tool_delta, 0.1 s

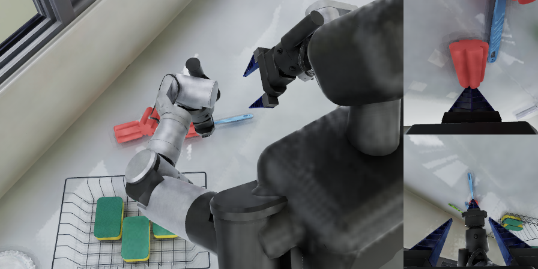R 124 866 670, -40 90 16, 13 23 -97, 90. L 15 1046 682, 12 96 27, -22 -24 94, 0. Camera 1070, 0 85 52, 100 0 0

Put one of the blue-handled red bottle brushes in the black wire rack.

R500500500500500500501 L496505477500500500500
